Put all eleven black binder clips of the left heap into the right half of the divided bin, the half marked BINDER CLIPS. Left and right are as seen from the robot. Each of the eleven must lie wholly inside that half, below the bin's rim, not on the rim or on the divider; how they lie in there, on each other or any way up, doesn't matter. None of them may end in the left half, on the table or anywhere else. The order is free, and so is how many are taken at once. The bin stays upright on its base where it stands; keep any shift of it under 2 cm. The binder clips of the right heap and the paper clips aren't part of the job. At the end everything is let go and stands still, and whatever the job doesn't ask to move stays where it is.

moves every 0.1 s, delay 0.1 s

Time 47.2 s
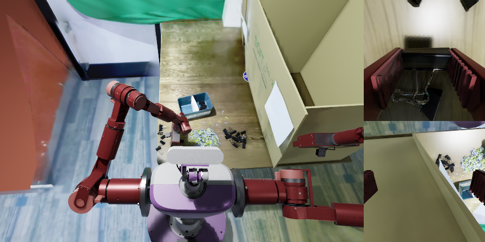C560 R627708343495595532400495498093e692686277 L486815394486599500502501600040e455663368

L500500500500500500478
L500500500500500500478
L500496500
L500492500
L502485503
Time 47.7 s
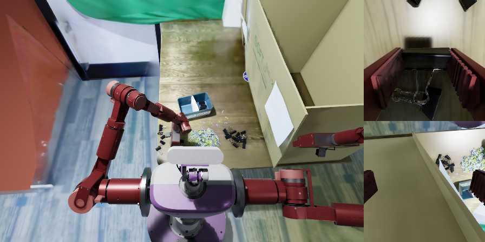C560 R627708343495595532400495498093e692686277 L486814394486599500502500600040e455663368

L504480506
L510478516502508502490
L516477526504516503490
L520477530505518504490
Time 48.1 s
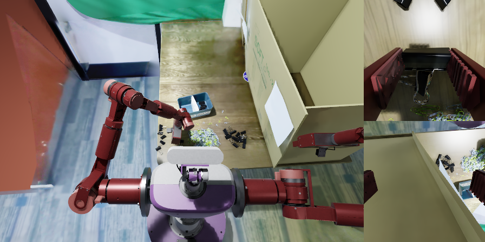C560 R627708343495595532400495498093e692686277 L489806398484599502510499600040e453660367

L521478530505518504490
L521478530505518504490e495509508
L521477531504518504490e491511512
L521478531504518504490
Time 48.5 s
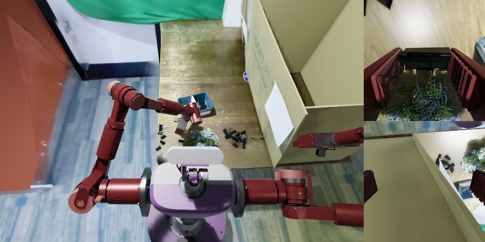C560 R627708343495595532400495498093e692686277 L498796411481597514537494593040e454662367

L521478531505518504490
L521478530505518504490e496512509
L521478531504518503490e493515512
L520478531504518503490
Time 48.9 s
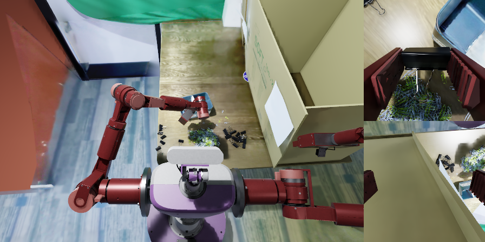C560 R627708343495595532400495498093e692686277 L507786425481594526562491578040e454666370

L520477531505517504490
L521478530505518504490e500514507
L521478530504518504490e497517510
L521479530504518504490
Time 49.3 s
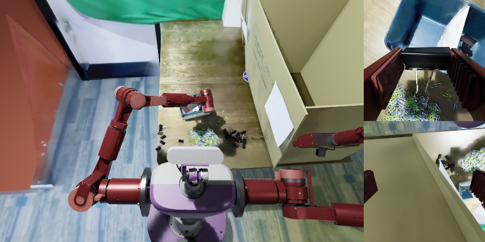C560 R627708343495595532400495498093e692686277 L516777438484591537581491557040e454670372

L521478530504518503490
L521478530504517503490
L521478531505517504490
L513488517503510502490e501512505
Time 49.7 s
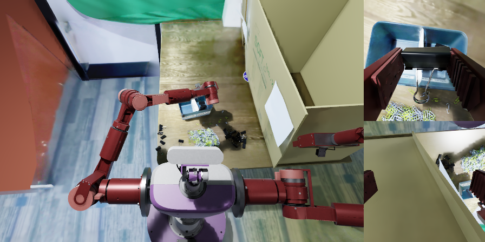C560 R627708343495595532400495498093e692686277 L524767451490588546594493533040e455675373

L504497504e496508505
hold
hold
hold
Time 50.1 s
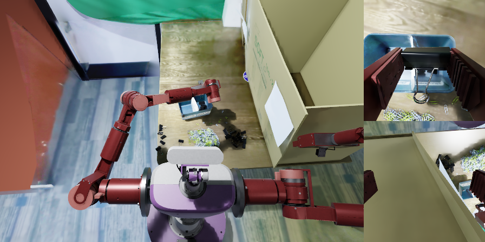C560 R627708343495595532400495498093e692686277 L527765454493587548596493527040e456679375

hold
L502508504500501500490e501508503
L507528513501504501490e503528508
L511553520502507501490e506551513
L513572520502509501490e507567512
L512577514501509502490e508571506
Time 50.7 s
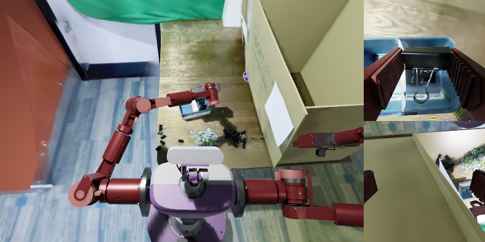C560 R627708343495595532400495498093e692686277 L530780461495586551598493520040e457692378

L509569506501508502490e508562500
L505547501501505502490e505540498
L501520500e503517498
L500504500
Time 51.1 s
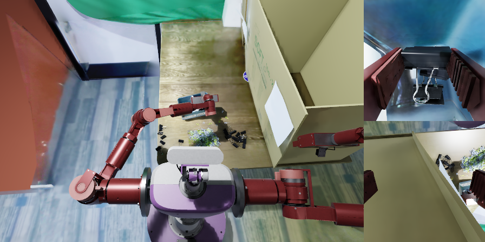C560 R627708343495595532400495498093e692686277 L533803463498585553599496511040e459713379

hold
hold
hold
L501500500500500500514
L500500500500500500507
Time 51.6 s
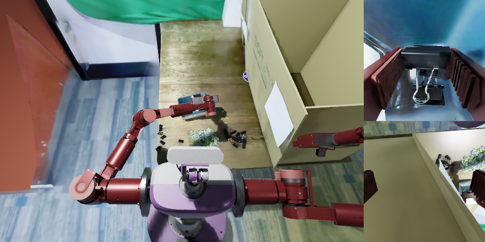C560 R627708343495595532400495498093e692686277 L533803464498585553599496511043e460714379

hold
hold
hold
hold
